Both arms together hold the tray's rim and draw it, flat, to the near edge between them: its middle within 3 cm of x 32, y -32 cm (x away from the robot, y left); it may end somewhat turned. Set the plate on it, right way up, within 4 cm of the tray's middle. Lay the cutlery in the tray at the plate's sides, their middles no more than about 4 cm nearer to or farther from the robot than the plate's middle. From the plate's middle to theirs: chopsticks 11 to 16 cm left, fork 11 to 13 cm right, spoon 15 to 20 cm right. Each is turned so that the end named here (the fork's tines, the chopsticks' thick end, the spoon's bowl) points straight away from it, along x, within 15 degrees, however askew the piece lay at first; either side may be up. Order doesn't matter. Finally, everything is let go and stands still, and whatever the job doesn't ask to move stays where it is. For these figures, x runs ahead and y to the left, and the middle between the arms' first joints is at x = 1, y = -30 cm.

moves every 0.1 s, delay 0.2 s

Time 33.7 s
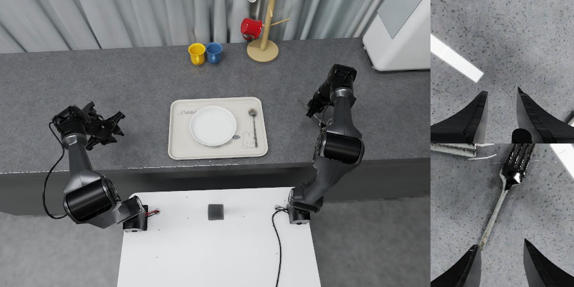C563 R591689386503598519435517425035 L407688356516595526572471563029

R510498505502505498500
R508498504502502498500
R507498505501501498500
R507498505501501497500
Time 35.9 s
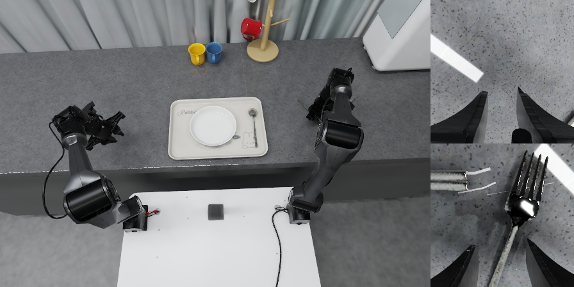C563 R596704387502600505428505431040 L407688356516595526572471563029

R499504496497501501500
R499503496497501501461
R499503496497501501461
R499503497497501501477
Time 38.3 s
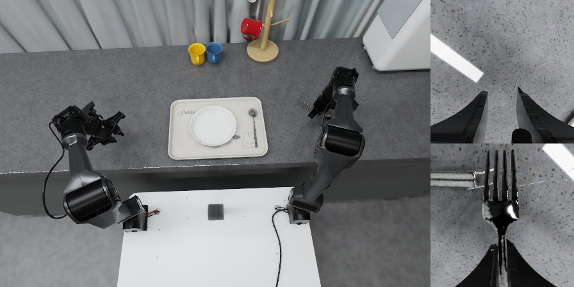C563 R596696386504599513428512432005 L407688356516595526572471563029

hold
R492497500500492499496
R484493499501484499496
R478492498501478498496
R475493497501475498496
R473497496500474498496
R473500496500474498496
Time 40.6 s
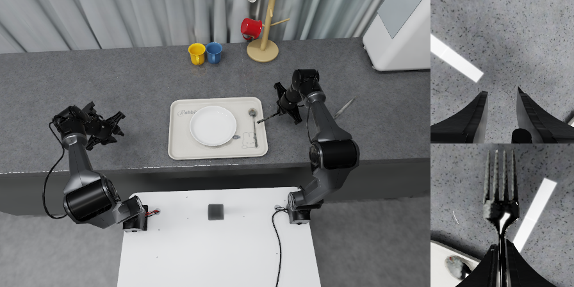C563 R556691382493598516547518413005 L407688356516595526572471563029

R476504498501475496496
R477504499501475496496
R476504500501475496496
R476504500502475496496
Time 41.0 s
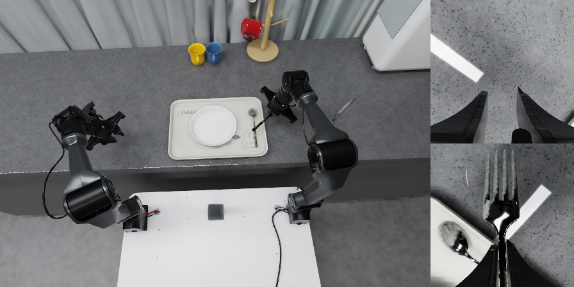C563 R547691380491598516569518430005 L407688356516595526572471563029

R476505500501475496496
R476506501501475495496
R475506501501474495496
R475506501501475495496
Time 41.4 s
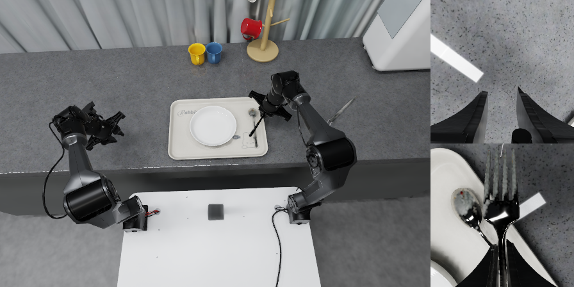C563 R539690379489598516586517452005 L407688356516595526572471563029

R475507500501475496496
R475507500502475496496
R476510500501474495496
R477513502501475495496
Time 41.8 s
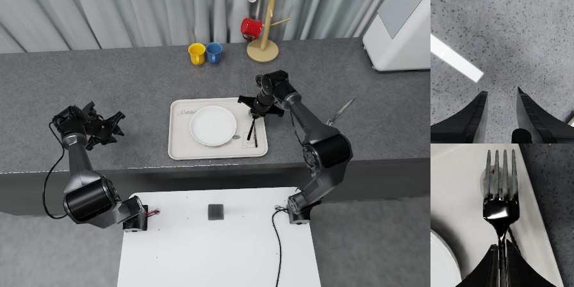C563 R531691378488598514596515477005 L407688356516595526572471563029

R480519503499479495496
R485522503497485495496
R490518503498491497496
R494517504498495497496
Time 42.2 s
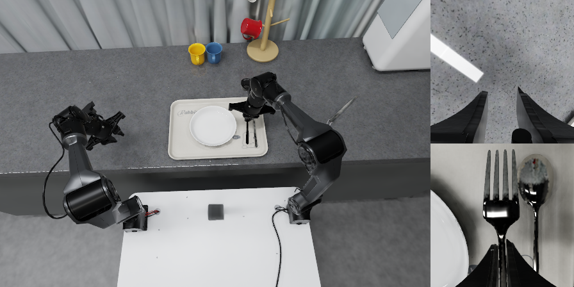C563 R524695377489599510599511500005 L407688356516595526572471563029

R496515504499497498496
R497515504499498498496
R498515504
R498513503499498498496
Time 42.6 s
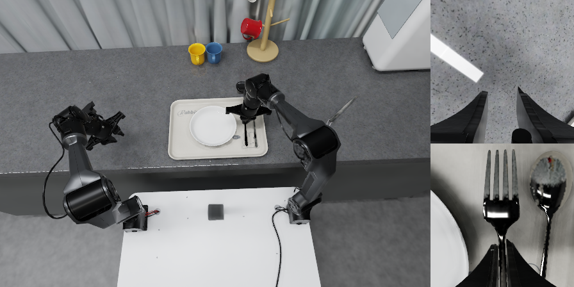C563 R523698377491599507600509503005 L407688356516595526572471563029

R499514502498498498496
R499515501497498497496
R499514501496498497496
R499511501497499498496
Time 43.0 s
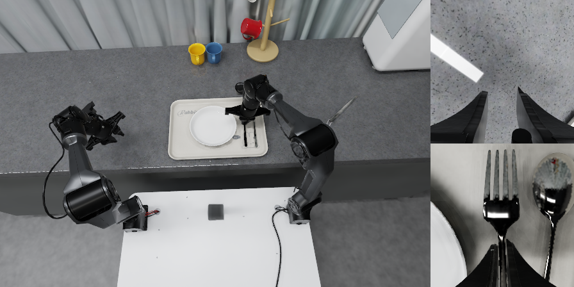C563 R523701378492600506600508503005 L407688356516595526572471563029

R500507500
R500505499
R500504499
R500504499
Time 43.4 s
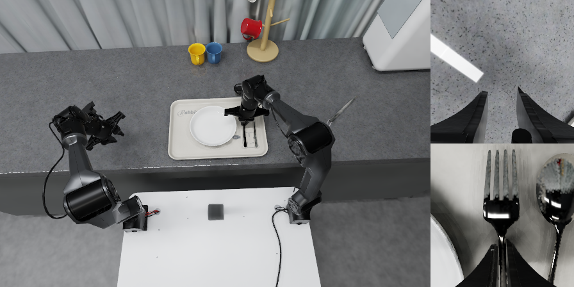C563 R523703378493600504600507503005 L407688356516595526572471563029

R500504499
R500504499
R500503499
hold
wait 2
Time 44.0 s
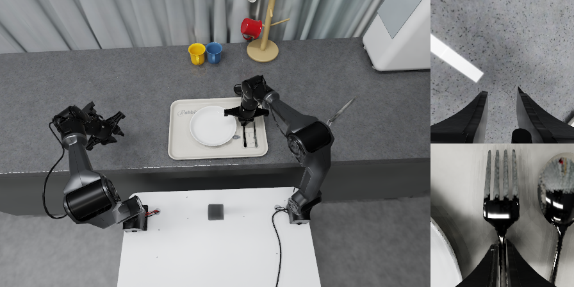C563 R523704378493600503600507503005 L407688356516595526572471563029

hold
R501500500500500500514
R501500500500500500511
R500500499500500500507
R500500499
hold
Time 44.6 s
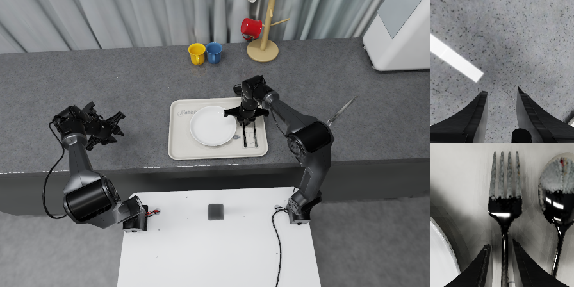C563 R523704378493600503600506504016 L407688356516595526572471563029

hold
R501488499503500501500
R502475499507501503500
R510466500509505504500
R517463501511508504500
R529474503508511501520
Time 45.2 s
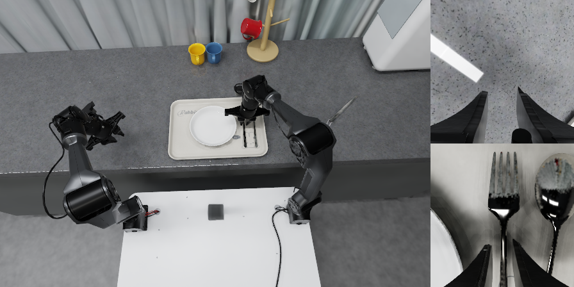C563 R523699378491599508600508504016 L407688356516595526572471563029

R539485506505512499520
R544494507502513498509
R545497507502512498500
R545497507502512498500
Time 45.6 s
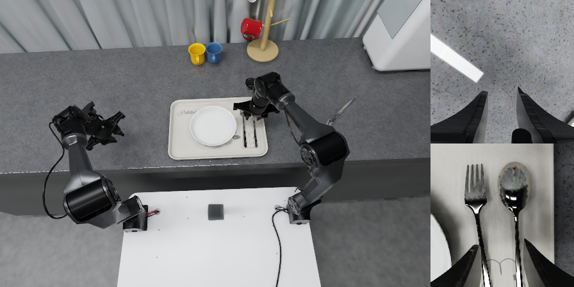C563 R534692379493599515599508493035 L407688356516595526572471563029

R544497507502512497500
R544496508503511497500
R544497507502511497500
R545497507502511498500
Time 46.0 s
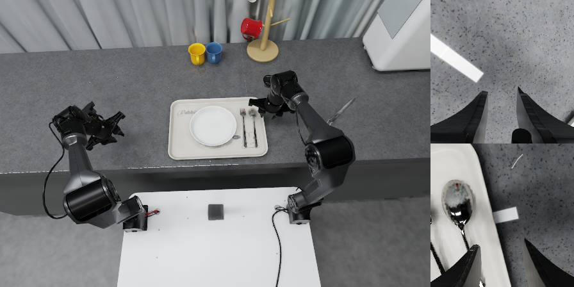C563 R548692381498599516598506479035 L407688356516595526572471563029

R545497507503511498500
R546497507503510498500
R545497507503510497500
R545496508503510497500
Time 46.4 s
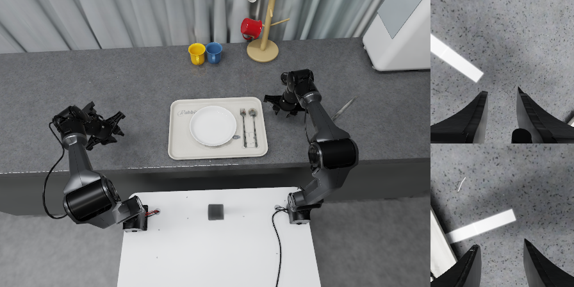C563 R563692382502599516594504467035 L407688356516595526572471563029

R545496509504510498500
R546496511504510498500
R546496512504510498500
R546497513504511498500
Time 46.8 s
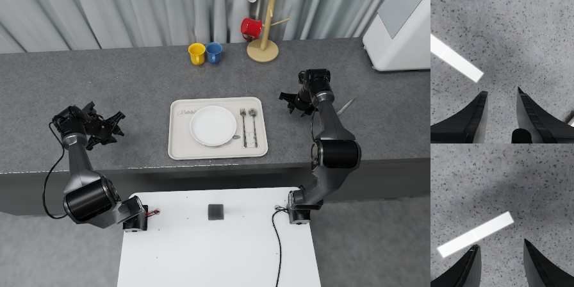C563 R577691383506598517590502456035 L407688356516595526572471563029

R546498513504511498500
R547498513504510498500
R547498513504510498500
R547497513505510499500
